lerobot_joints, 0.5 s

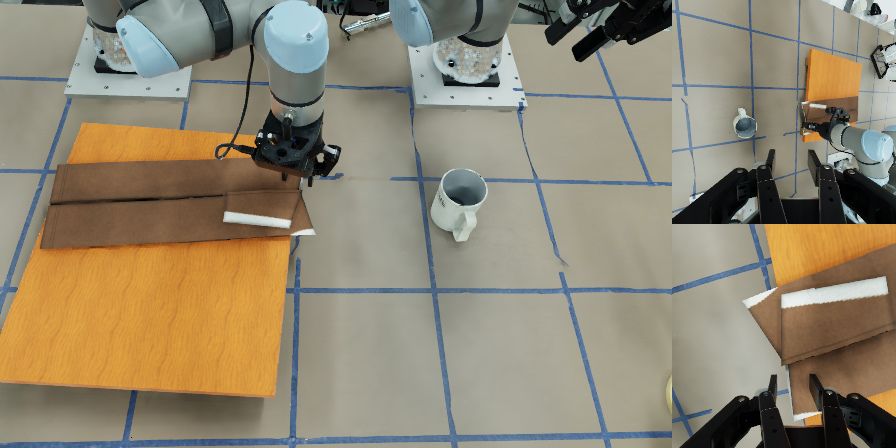R joints 119 -76 114 -128 -90 44, 378 -4 94, 0 0 -100, -25 -97 0, 43. L joints -67 -82 -84 -115 65 26, 436 294 447, 1 -46 -89, 0 -89 46, 43. Camera 869 5 799, -49 7 -87, 2 100 7
{"right_j1.pos": 119.5, "right_j2.pos": -76.5, "right_j3.pos": 114.2, "right_j4.pos": -128.2, "right_j5.pos": -90.2, "right_j6.pos": 43.7, "right_grip.pos": 49, "left_j1.pos": -66.6, "left_j2.pos": -81.6, "left_j3.pos": -84.5, "left_j4.pos": -115.2, "left_j5.pos": 64.8, "left_j6.pos": 26.2, "left_grip.pos": 49}

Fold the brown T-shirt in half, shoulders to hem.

{"right_j1.pos": 119.4, "right_j2.pos": -77.5, "right_j3.pos": 113.7, "right_j4.pos": -126.8, "right_j5.pos": -90.0, "right_j6.pos": 43.7, "right_grip.pos": 3, "left_j1.pos": -66.6, "left_j2.pos": -81.6, "left_j3.pos": -84.5, "left_j4.pos": -115.2, "left_j5.pos": 64.8, "left_j6.pos": 26.2, "left_grip.pos": 49}
